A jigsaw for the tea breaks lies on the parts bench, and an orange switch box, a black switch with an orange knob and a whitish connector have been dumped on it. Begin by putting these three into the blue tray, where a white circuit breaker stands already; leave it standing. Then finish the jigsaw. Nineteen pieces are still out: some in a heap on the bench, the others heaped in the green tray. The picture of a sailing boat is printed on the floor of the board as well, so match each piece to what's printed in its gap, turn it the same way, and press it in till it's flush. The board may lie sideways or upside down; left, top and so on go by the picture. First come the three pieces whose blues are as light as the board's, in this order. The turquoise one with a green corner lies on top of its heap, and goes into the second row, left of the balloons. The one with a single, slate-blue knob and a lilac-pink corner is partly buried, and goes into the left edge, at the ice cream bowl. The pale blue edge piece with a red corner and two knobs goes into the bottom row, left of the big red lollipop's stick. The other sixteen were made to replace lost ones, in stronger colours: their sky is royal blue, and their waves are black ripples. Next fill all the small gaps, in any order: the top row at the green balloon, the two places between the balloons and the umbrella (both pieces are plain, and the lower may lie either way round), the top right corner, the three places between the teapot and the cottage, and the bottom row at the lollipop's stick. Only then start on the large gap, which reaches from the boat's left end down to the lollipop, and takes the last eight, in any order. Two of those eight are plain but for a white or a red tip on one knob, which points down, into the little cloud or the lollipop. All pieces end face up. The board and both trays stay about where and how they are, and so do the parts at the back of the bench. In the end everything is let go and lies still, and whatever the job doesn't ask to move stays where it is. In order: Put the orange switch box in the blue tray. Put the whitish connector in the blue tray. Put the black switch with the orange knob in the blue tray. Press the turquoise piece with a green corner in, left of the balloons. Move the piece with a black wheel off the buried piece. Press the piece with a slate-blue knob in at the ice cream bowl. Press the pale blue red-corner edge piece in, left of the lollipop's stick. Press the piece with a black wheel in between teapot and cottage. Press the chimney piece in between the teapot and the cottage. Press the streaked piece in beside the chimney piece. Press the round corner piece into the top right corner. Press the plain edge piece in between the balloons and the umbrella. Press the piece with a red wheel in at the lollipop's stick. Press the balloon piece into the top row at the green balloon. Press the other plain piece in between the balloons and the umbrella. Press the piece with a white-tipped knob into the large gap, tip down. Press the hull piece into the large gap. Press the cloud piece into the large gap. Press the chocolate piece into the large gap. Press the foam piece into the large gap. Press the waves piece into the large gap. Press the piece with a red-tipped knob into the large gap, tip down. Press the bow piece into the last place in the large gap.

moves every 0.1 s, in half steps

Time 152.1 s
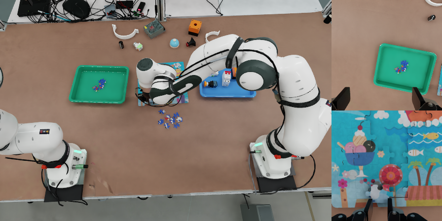C565 R468765384500600500600499506025e567637356 L364646437496600500599504515090e362599320

R504496498
R504498498
R504498496
R504500496
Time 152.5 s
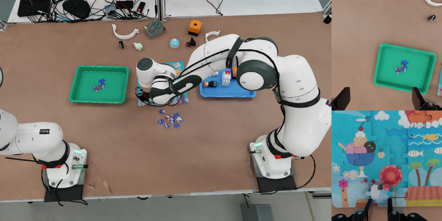C565 R468765384500600500600500506025e567637356 L364646437496600500599504515090e362599320

R504500496
R504500496
R502500498
hold
